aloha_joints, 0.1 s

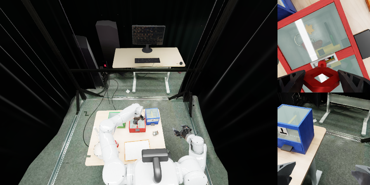R joints -117 -78 123 -135 -1 49 49, 361 -294 241, 78 24 -57, 30 -96 0, 79. L joints 7 -68 13 -69 -5 22 -72, 484 85 143, 0 1 -100, -91 42 0, 42. Camera -57 72 1274, 64 -1 -77, -3 -100 -1
[0.118, -1.186, 0.234, -1.208, -0.081, 0.387, -1.248, 0.53, -2.050, -1.366, 2.155, -2.352, -0.020, 0.858, 0.851, 1.00]

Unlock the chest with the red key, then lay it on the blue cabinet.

[0.171, -1.179, 0.152, -1.205, -0.171, 0.789, -1.199, 0.00, -2.050, -1.366, 2.155, -2.352, -0.020, 0.858, 0.851, 1.00]
